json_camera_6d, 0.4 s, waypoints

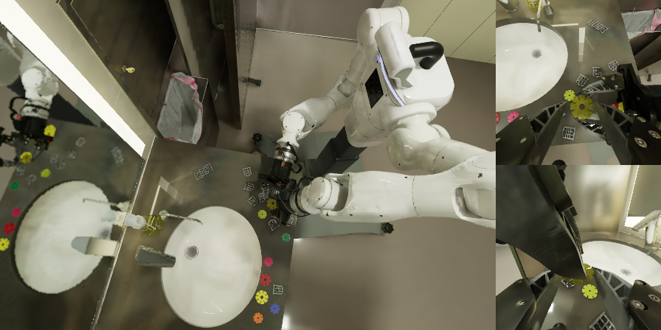R 86 134 995, -26 96 -11, -96 -25 9, 39. L 88 128 972, -40 16 90, 27 -92 28, 50. Camera 1071, 0 -31 -95
{"right": {"position": [0.086, 0.134, 0.995], "rotation": [-0.061, -0.125, -0.990, -0.964, -0.250, 0.091], "gripper": 0.039}, "left": {"position": [0.088, 0.128, 0.972], "rotation": [-0.876, -0.354, -0.326, 0.268, -0.922, 0.281], "gripper": 0.050}}

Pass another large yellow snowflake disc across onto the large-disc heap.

{"right": {"position": [0.115, 0.060, 1.038], "rotation": [-0.066, 0.112, -0.991, -0.985, -0.168, 0.047], "gripper": 0.034}, "left": {"position": [0.081, 0.190, 0.956], "rotation": [-0.849, -0.430, -0.308, 0.356, -0.895, 0.269], "gripper": 0.050}}
